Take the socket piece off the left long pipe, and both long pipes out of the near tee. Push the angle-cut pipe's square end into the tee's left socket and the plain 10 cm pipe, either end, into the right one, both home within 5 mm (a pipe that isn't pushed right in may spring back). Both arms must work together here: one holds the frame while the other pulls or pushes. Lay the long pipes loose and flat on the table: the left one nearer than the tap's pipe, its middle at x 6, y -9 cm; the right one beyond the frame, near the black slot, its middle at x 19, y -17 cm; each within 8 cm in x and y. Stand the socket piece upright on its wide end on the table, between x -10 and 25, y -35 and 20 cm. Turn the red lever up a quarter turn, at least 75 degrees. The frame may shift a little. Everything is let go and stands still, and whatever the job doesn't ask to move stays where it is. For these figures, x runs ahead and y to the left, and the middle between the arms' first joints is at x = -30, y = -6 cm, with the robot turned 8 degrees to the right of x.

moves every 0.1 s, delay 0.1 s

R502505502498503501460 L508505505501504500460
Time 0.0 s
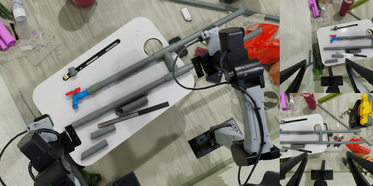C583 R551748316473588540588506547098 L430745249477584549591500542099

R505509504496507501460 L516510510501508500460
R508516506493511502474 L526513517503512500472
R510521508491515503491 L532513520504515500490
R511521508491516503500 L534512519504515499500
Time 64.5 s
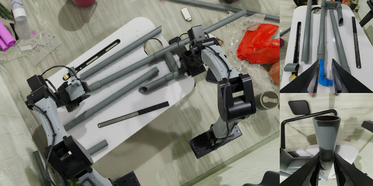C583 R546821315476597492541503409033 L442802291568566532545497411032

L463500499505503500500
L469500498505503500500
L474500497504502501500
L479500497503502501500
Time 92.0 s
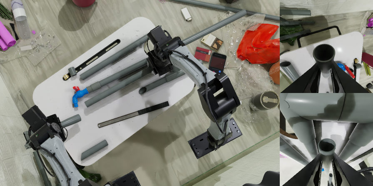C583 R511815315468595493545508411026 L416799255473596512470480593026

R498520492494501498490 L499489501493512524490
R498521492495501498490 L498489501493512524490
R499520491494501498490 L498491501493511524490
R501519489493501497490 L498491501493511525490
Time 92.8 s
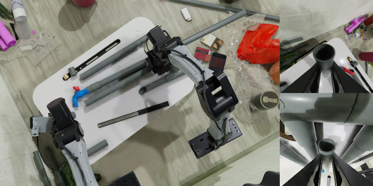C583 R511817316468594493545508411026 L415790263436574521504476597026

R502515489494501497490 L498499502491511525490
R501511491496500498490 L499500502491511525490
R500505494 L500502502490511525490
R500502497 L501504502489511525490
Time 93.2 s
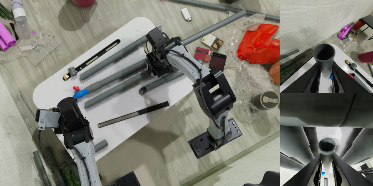C583 R511820314470595489544503410026 L414788268422556529521479596027

L501505503488511525490
L501509503487510524490
L502517501486509520490
L504526499484507516490
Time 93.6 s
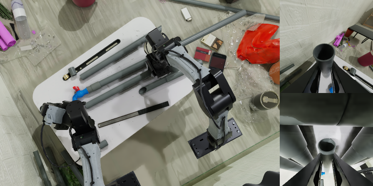C583 R511821313470595488544503410026 L413784273414532539536485592027

L505530496485505509490
L506530494487503504490
L506526493491502502490
L506523494494501501490
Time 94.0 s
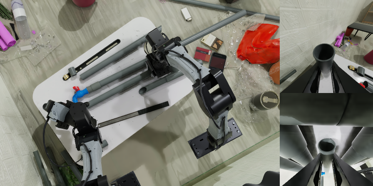C583 R511821313470595488544503410026 L413789274412527540541498591027

L506522494495501500490
L506522494496500500490
L507521494496500500490
L507522494496500500490
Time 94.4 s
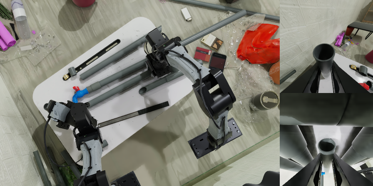C583 R511821313470595488544503410026 L413792274412527540541499591027

L507519494496501500490
L507516494496501500490
L507514494496501499490
L506513494496501499490
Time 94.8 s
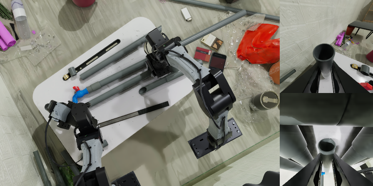C583 R511821313470595488544503410026 L413794274412526540541499591027

L506513494497501499490
L506513494497501499490
L506511496
L504507498
L503507498
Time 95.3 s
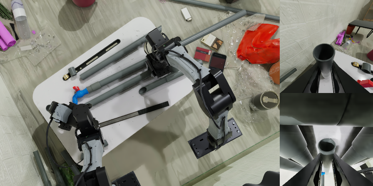C583 R511821313470595488544503410026 L414795273412527540541501591027

L502507499
L502506499
L502506499
L502506499
L502506499
L501506499
R500499500500500500507 L500503499499500499507
R499499501 L500500500500500499500
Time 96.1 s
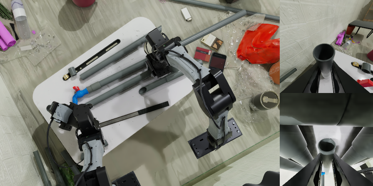C583 R511821313470595488544503410026 L414795273412527539541501591027

R499499500500500500515 L500500500500500499540
R499499500500500500515 L500499500500500500540
R499499501500500500508 L499494502503499500524
L498488504505499501505
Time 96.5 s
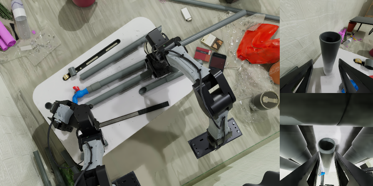C583 R511821313470595488544503410039 L414798272413530539542504591067

L497487505505499501500
L497487505505499501500
L497487505505499501500
L497487504504499501500
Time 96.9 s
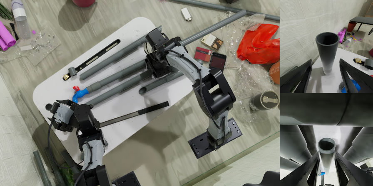C583 R511821313470595488544503410040 L415798272413530539541503591070

R499487501 L507483500504500501500
R499475501 L517477496504500502500
R502462502 L524475492504499502500
R504453504504500502500 L524480487502498501500
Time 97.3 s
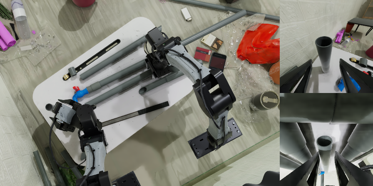C583 R512818312472595485544499410040 L419794272414529541543501590070

R505448506505500503500 L521486483501496501500
R515450510509501503500 L518487483502496501500
R526457511511501502500 L517489484502496502500
R537462511512502500500 L516489484502496502500
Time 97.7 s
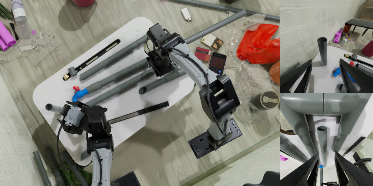C583 R514806312472595486544500410040 L427789270414529542544501590070

R542467509512501499500 L509494487501496502500
R546472505511500498500 L502497490501496501500
R547476503510500497500 L498500492500496501500
R547476503510500496500 L498500494500497501500
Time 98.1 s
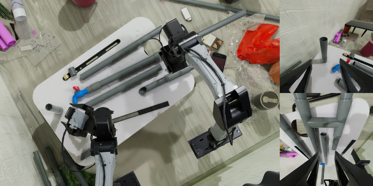C583 R527796316471596498541510409040 L430787267413529541543500590070

R547476502510500496500 L498499495
R547476502510500496500 L499499495
R545478501509499496500 L499500496
R540480500508499496500 L499501497
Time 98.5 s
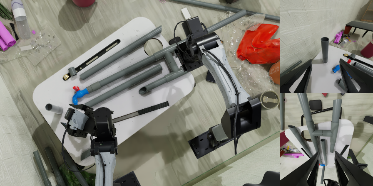C583 R539789317474596505540516410040 L430786267413528540542499591070

R535483500507499496500 L500502497
R529484500507499497500 L500502498
R523486500507499498500 L500502498
R520486499506499498500 L500502499
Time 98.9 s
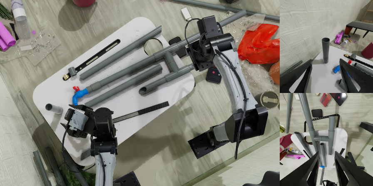C583 R548785318476597510540519410040 L430786266412527539541500591070

R518487498505499498500
R516488499505499498500
R515487500506499498500
R515486500506500499500
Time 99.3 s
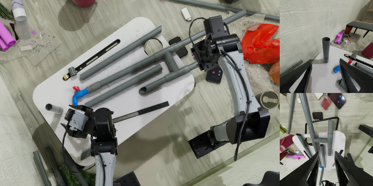C583 R552784318477597511541520411040 L430786266412527539541500591070

R515486500506500499500
R514486500506500499500
R510487500505500499500
R508488499505500499500
